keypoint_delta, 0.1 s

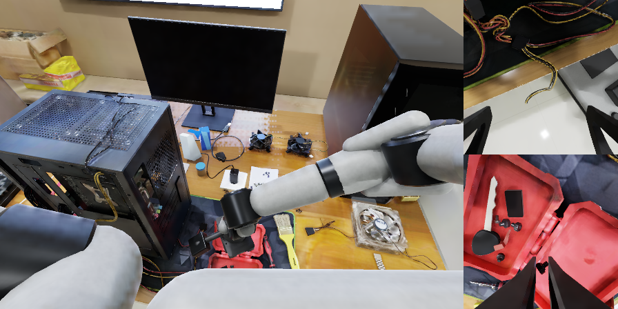R 9 615 250, 2 100 -1, -35 1 94, 11. L -340 587 121, 29 86 41, 82 0 -58, 89. Base. Camera 678, 0 72 70, 100 0 0

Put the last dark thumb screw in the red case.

R490503493497501503500501494 L500500500504500497496500503 B500500500
